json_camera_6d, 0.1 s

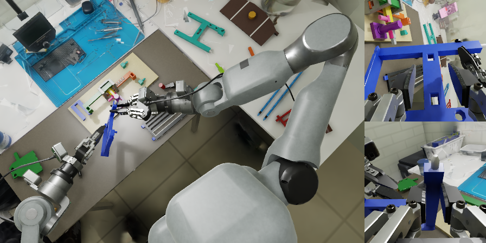R -214 -40 894, -98 8 16, 0 -90 44, 18. L -252 30 903, 46 -71 54, 35 -41 -84, 39. Camera 1074, 0 -26 -96
{"right": {"position": [-0.214, -0.040, 0.894], "rotation": [-0.177, -0.430, -0.885, -0.002, -0.899, 0.438], "gripper": 0.018}, "left": {"position": [-0.252, 0.030, 0.903], "rotation": [-0.813, -0.579, -0.057, 0.351, -0.409, -0.843], "gripper": 0.039}}

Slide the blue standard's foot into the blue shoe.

{"right": {"position": [-0.214, -0.040, 0.893], "rotation": [-0.176, -0.429, -0.886, -0.002, -0.900, 0.436], "gripper": 0.000}, "left": {"position": [-0.254, 0.035, 0.900], "rotation": [-0.810, -0.584, -0.056, 0.352, -0.407, -0.843], "gripper": 0.040}}
